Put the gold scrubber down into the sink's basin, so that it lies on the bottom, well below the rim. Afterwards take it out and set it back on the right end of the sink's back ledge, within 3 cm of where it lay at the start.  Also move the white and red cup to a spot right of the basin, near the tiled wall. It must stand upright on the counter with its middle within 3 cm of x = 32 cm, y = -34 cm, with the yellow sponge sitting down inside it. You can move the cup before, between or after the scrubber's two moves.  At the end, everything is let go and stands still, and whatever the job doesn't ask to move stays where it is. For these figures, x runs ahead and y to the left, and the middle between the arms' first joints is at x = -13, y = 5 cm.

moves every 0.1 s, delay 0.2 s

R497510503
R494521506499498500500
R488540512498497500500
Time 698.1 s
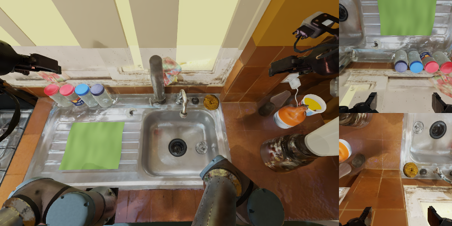C564 R586591326497588547400499496088 L408589324499588548400500498087

R483557517497495500500
R478573522496494499500
R475584525496493499500
R472590527495493499500
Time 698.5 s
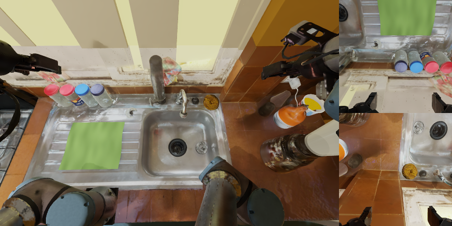C564 R584599328496589545400499494088 L408589324499588548400500498087

R471594528495493499500
R470596528495493499500
R470597528495493499500
R471596527495493499500
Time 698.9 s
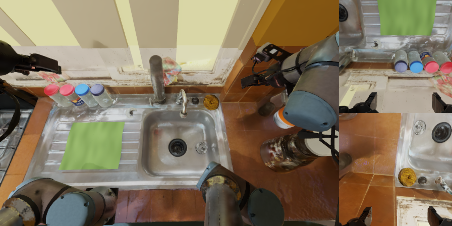C564 R578620335494591542401499488088 L408589324499588548400500498087

R472595526495493499500
R473593525495494499500
R475591524495495499500
R478587522495496499500
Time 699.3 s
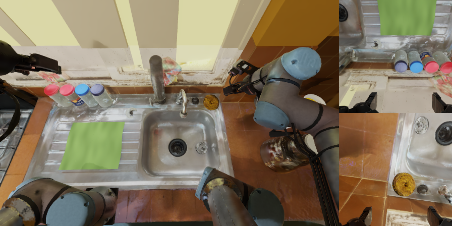C564 R571643342493592538402499482088 L408589324499588548400500498087

R480583521495497499500
R484571517496498499500
R487560514496499499500
R491541509
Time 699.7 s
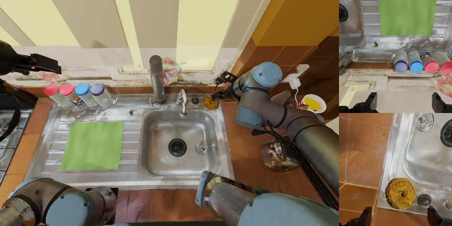C564 R566664348492594534402499479088 L408589324499588548400500498087

R495526506
R497514503
R499507501
R499504501
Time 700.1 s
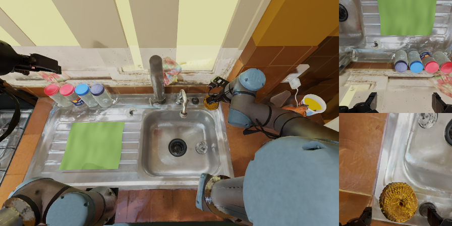C564 R563675351492595531402499478088 L408589324499588548400500498087

R500502500
hold
hold
hold
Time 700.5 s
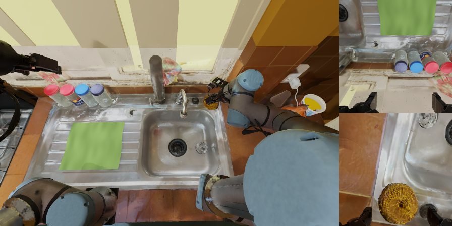C564 R563676351493595531402499478088 L408589324499588548400500498087

hold
R498510506502500500500
R497521513503500501500
R496532517504500501500
R496539518504500501500
R496539513
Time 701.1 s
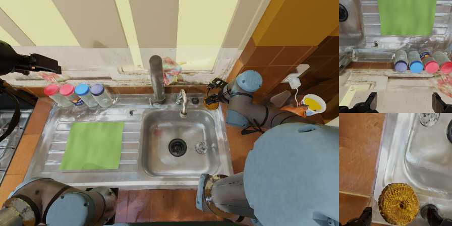C564 R563678352493595532402500478088 L408589324499588548400500498087

R497537509
R498534505
R499532502
R499523501
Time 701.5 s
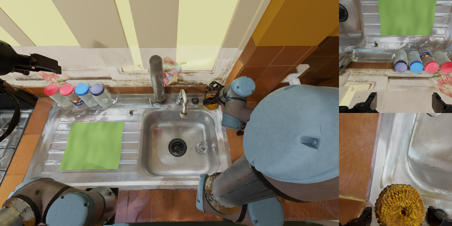C564 R562686355492594534402500478088 L408589324499588548400500498087

R499515500
R499508500500500500460
R499504500500500500460
R499501500500500500460
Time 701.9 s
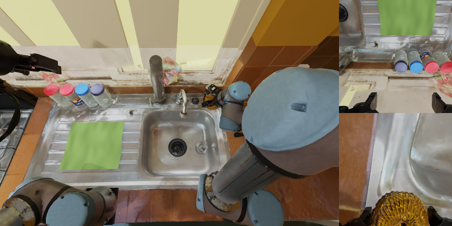C564 R562694356492594535402500478088 L408589324499588548400500498087

hold
R500500500500500500460
R500500500500500500460
R500500500500500500460
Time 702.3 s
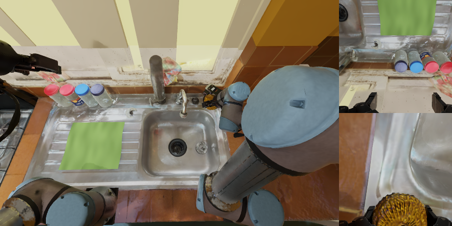C564 R562694356492593535402500478079 L408589324499588548400500498087

hold
R498490494
R496480488500501500490
R483474470500510502490
R472471454499518504490
R459476437500528506490
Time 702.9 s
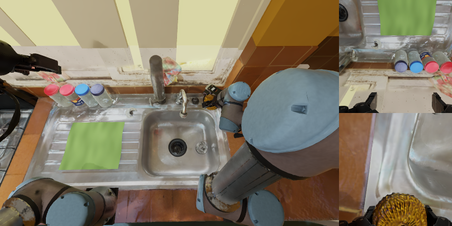C564 R562693355492594534402500478079 L408589324499588548400500498087

R450482426500535508490
R448505426501537508490
R449525429501536508490
R461553447501526505490
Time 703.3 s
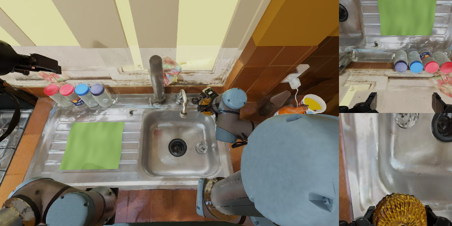C564 R554687344495594535400496495079 L408589324499588548400500498087

R471574464501517503490
R480588478500507498490
R485595487499500494490
R488590491498495492490
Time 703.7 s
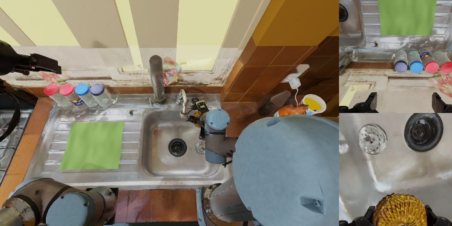C564 R542697328499593537403491522078 L408589324499588548400500498087

R489583494498493491490
R492568496499494493490
R494555497499496495490
R496544498500498497490
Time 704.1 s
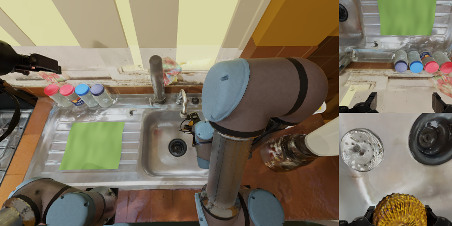C564 R539717326503593535402495521078 L408589324499588548400500498087

R497537499
R498526500
R499517501
R500509501
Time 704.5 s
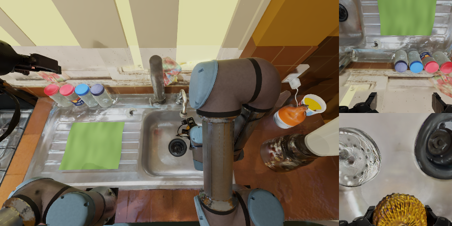C564 R538731325506594535402500518078 L408589324499588548400500498087

R500504501
hold
hold
hold
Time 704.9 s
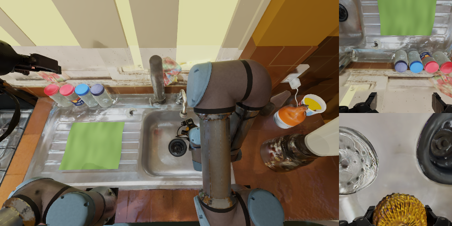C564 R538734325506593535402500518078 L408589324499588548400500498087

hold
hold
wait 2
R500500500499500500514
R500502500499500500510
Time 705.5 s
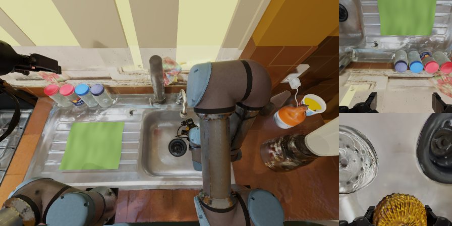C564 R537734325506593535402500518078 L408589324499588548400500498087

R499502496500500500510
R499503493500500500510
R498493491500500500510
R498485489
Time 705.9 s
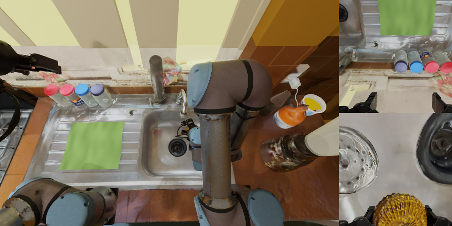C564 R537734325506594535402500518083 L408589324499588548400500498087

R498471489498499501500
R499460490497497501500
R499458491495496501500
R500460492494496501500
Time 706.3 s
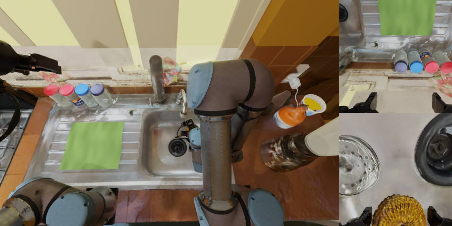C564 R537731322506594534402500518088 L408589324499588548400500498087

R500471494495497501500
R500481496497498501500
R500490498
R500495499
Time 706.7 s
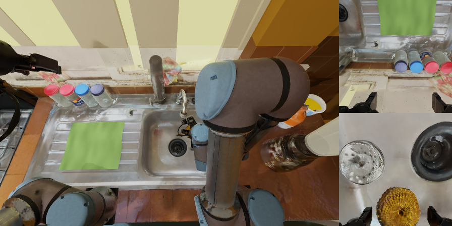C564 R537722321505595531401500515088 L408589324499588548400500498087

hold
hold
hold
hold
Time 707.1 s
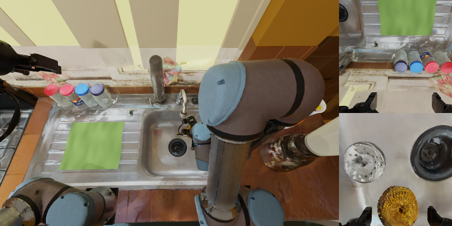C564 R537719320504595530401499514088 L408589324499588548400500498087

hold
R501509508502500499500
R503517517505500499500
R503525520505500499500
R503531520506500499500
R503533515504500499500
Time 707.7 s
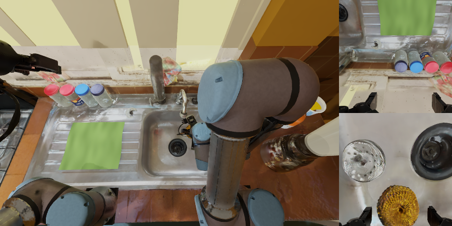C564 R537721321504595531401499514088 L408589324499588548400500498087

R502533509
R501531505
R501530503
R501522502
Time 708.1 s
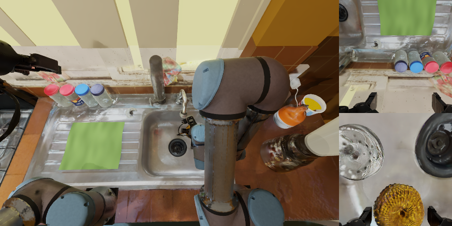C564 R538728325504594534401499514088 L408589324499588548400500498087

R500515501
R500508501500500500460
R500503500500500500460
R500501500500500500460
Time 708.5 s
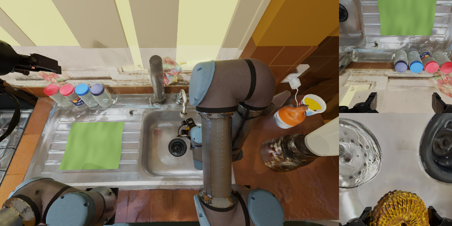C564 R538734326504594535401500514088 L408589324499588548400500498087

hold
R500500500500500500460
R500500500500500500460
R500500500500500500460
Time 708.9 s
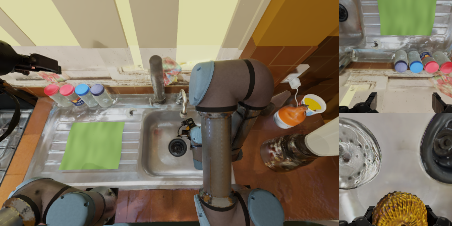C564 R538734326504594535401500514079 L408589324499588548400500498087

hold
R501487500
R502475500
R505451500501504503490
R507431501502508507490
R508413501502511509490
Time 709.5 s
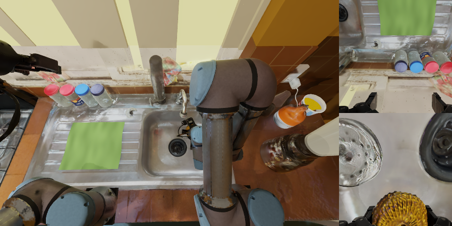C564 R538733326504594535401500514079 L408589324499588548400500498087

R509401500502512510490
R511395502502509507490
R513392504501505504490
R526411523500496500490
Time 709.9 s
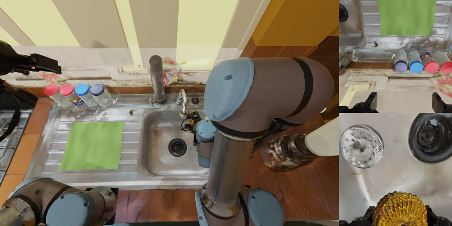C564 R540713327501593536403493521079 L408589324499588548400500498087

R538429542499488496490
R549456561499481494490
R557478573499477492490
R552498570499479493490
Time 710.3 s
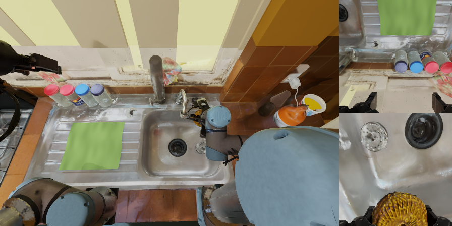C564 R545691332500593536402492520079 L408589324499588548400500498087

R545513564500482494490
R533520548500488496490
R522524536500493497490
R513518523500496498490
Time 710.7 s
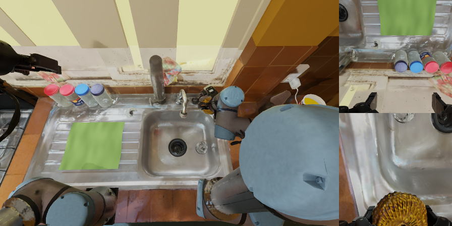C564 R557688348499594535400498503079 L408589324499588548400500498087

R507513514
R504507507
R502503504
R502501502
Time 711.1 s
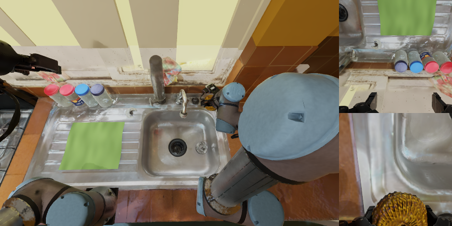C564 R561693355499594535400500498079 L408589324499588548400500498087

hold
hold
R500501501500500500514
R500501500500500500510
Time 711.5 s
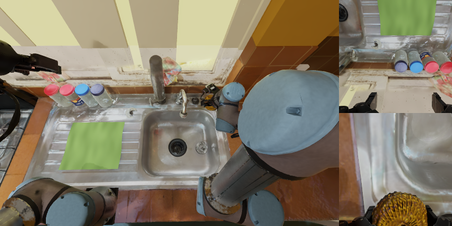C564 R562694355499594535400500498079 L408589324499588548400500498087

R500502496500500500510
R500502493500500500510
R500493490500500500510
R499484488
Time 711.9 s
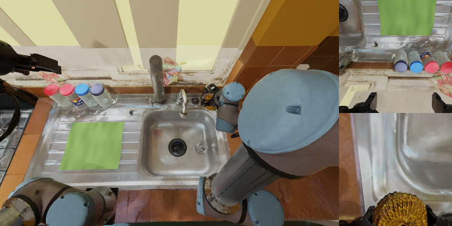C564 R562694356499594535400500498079 L408589324499588548400500498087

R499469488498500500500
R499459488496500501500
R499458489495500501500
R500458490494500500500
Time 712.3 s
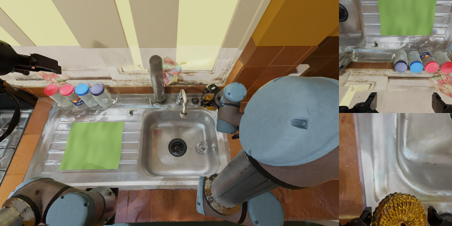C564 R562691353499594535400500498088 L408589324499588548400500498087

R500469493496500500500
R500480495497500500500
R499488497
R499494498
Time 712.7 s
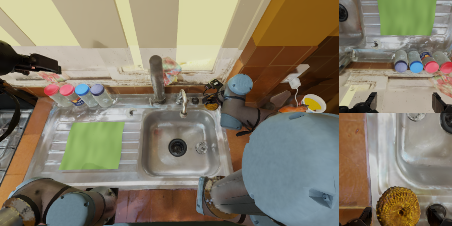C564 R562681351499595531400500498088 L408589324499588548400500498087

R499497499
R499498499
hold
hold
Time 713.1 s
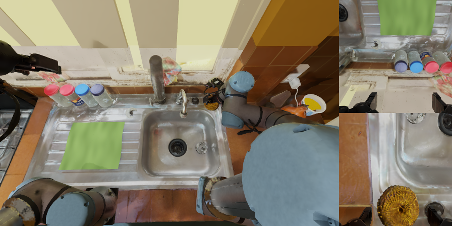C564 R562679351499595530400500498088 L408589324499588548400500498087

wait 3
R501489497500499500500
R501478495500497499500
R503456490501494499493
R504437487502491499493
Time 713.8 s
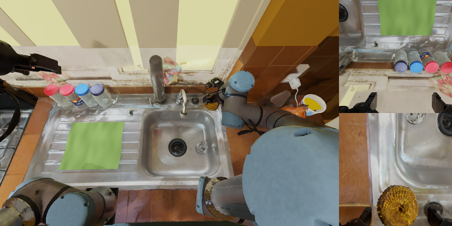C564 R562678350499595530400500498088 L408589324499588548400500498087

R507420483502488498488
R509408481503487498488
R519403480503485498487
R528402480503483498489
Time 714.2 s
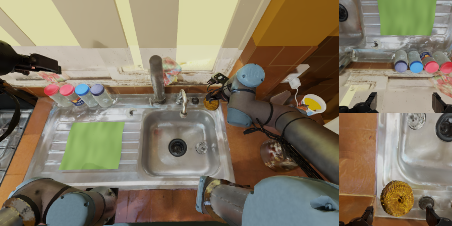C564 R562668348498595530400500492084 L408589324499588548400500498087

R546410483504482498486
R560419485504480498488
R577437490504480498487
R588452494504481498489
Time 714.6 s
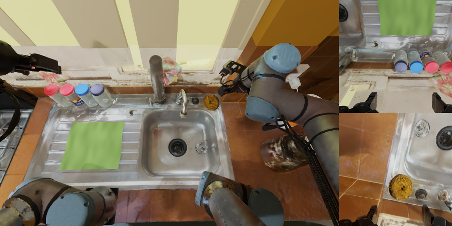C564 R569642343495594533403503477071 L408589324499588548400500498087

R597469499504482498489
R603481502504483498491
R606491505504483499490
R608496506504484499492
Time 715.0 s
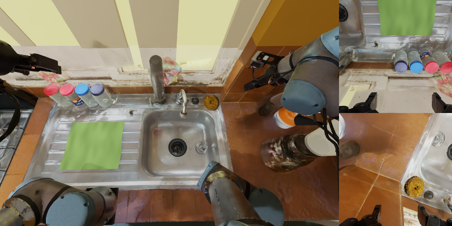C564 R589629342491593534408505462060 L408589324499588548400500498087

R609499506504484499491
R609501506504484499493
R609502506504484499491
R609502506504485500493
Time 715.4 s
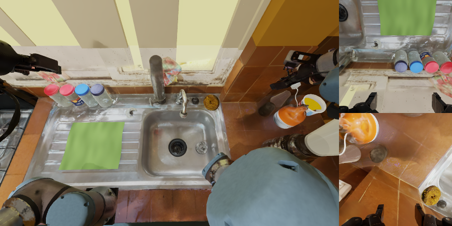C564 R611628343488593536413507451053 L408589324499588548400500498087

R610504506504485500491
R610505506504484500492
R608512503504483500490
R607519500504482500491
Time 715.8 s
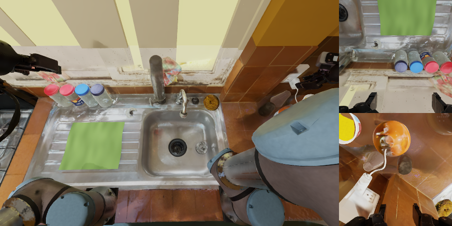C564 R641628346483591537421510439045 L408589324499588548400500498087

R602532494504481501489
R597544489505480501490
R586559482505479501488
R576570476505478501490
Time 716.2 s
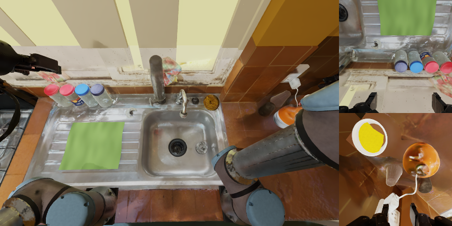C564 R663631346478590537430512430037 L408589324499588548400500498087

R561577472505479501489
R549580470504480502491
R535571473504483502493
R526560477503486501495
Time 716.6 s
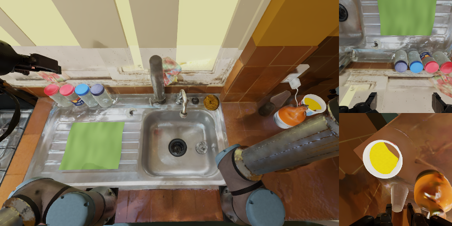C564 R685647341470588536445515418026 L408589324499588548400500498087

R517542484502491501500
R510526489501495500500
R506515494
R503508496
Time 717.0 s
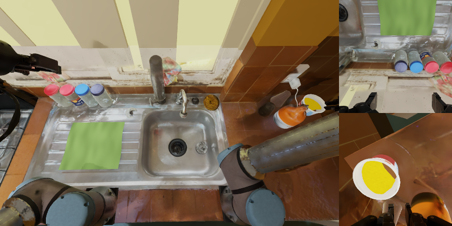C564 R692662336465587534455516412020 L408589324499588548400500498087

R502505498
R501504498
R501503498
R501502498
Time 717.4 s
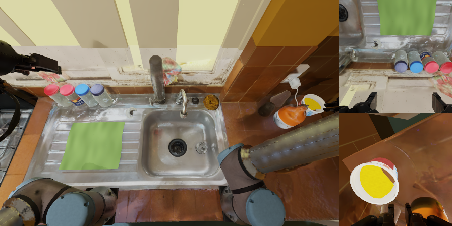C564 R693664335464587534457517411020 L408589324499588548400500498087

R501502499
R501501499
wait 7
R499507502501504502500
R497513505503508504500
R495520509505513506500
R493524512506516507500
R493527513506516507500
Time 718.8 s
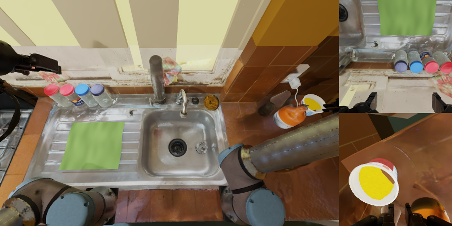C564 R693665335464586536454517413020 L408589324499588548400500498087

R494529512506515506500
R497528510504511504500
R499527507503507503500
R500526505501504502500
